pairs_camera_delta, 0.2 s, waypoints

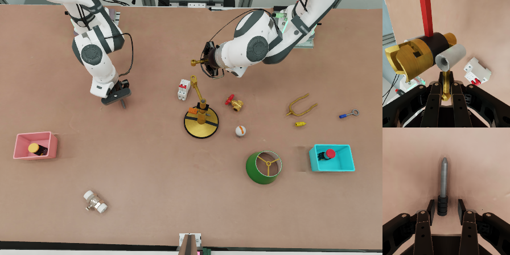R -343 -151 1131, -3 27 96, -90 41 -14, 40. L 52 -275 991, -38 -15 91, 17 96 23, 13. Camera 1027, 0 -34 -94

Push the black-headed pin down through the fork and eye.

R: grip=+1 | L: position x=-18 y=+34 z=-22 rotation rx=+4.4 ry=-1.9 rz=-3.1 grip=-12
